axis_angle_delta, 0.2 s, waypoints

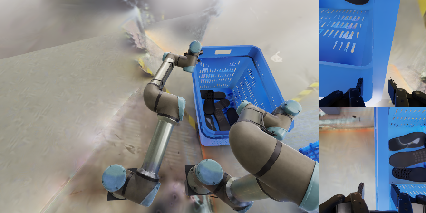R 229 -591 475, 5 0 -100, 100 -4 5, 48. L 903 -301 476, 60 -16 -78, 4 98 -17, 45. Camera -154 12 1458, 52 -2 -85, -5 -100 -1

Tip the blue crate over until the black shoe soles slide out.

right position: 0.0 0.0 0.4; gripper: 4.8
left position: 0.1 0.0 0.6; rotation: -0.23 -0.94 0.26 0.1; gripper: 4.5
